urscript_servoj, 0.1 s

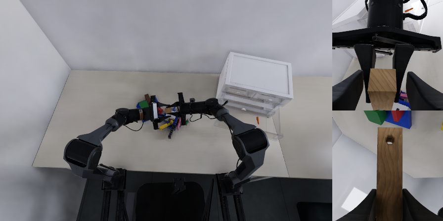R joints 15 101 -61 83 52 31, 316 18 204, 13 88 -45, -86 -13 -49, 26. L joints -22 88 -43 81 -50 -21, 296 27 234, 32 -89 -32, -86 -13 -49, 48. Camera -93 13 992, 46 2 -89, 3 -100 -1
servoj([0.2639, 1.7646, -1.0660, 1.4483, 0.9120, 0.5356]) # right
rq_move(189) # right
servoj([-0.3764, 1.5406, -0.7562, 1.4129, -0.8717, -0.3697]) # left
rq_move(132) # left

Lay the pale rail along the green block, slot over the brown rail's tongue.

rq_move(218) # right
rq_move(139) # left
